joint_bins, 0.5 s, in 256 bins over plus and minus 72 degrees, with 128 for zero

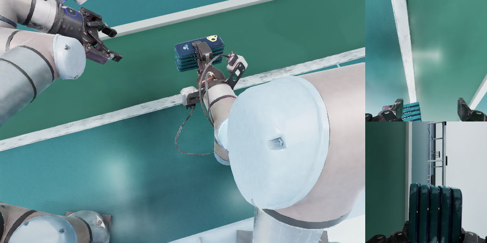R joints 107 -60 134 -241 -86 90, 530 12 195, 91 33 -24, 22 9 97, 63. L joints 84 -92 119 -138 -124 58, 498 231 250, 23 -60 -77, 94 35 1, 81. Camera 77 -2 765, 38 6 -92, 9 -100 -3

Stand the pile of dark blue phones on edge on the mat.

129 100 122 211 126 126 117 129 128 128 129 128 129 233
